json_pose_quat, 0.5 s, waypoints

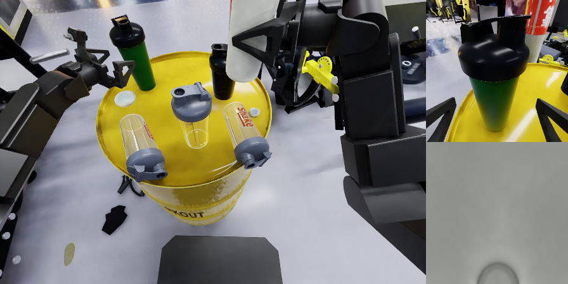R 561 -19 315, 31 93 -21, 95 -31 0, 72. L 702 316 151, 87 -46 -19, -47 -88 0, 99. Base. Camera 218 29 501, 51 2 -86, 2 -100 -1
{"right": {"position": [0.561, -0.019, 0.315], "rotation": [0.369, -0.630, -0.455, -0.509], "gripper": 0.072}, "left": {"position": [0.702, 0.316, 0.151], "rotation": [0.151, 0.748, -0.186, 0.619], "gripper": 0.099}, "base": [0.000, 0.000, 0.000]}

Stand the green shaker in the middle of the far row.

{"right": {"position": [0.561, -0.020, 0.315], "rotation": [0.368, -0.630, -0.455, -0.510], "gripper": 0.067}, "left": {"position": [0.752, 0.297, 0.148], "rotation": [0.150, 0.744, -0.188, 0.623]}}
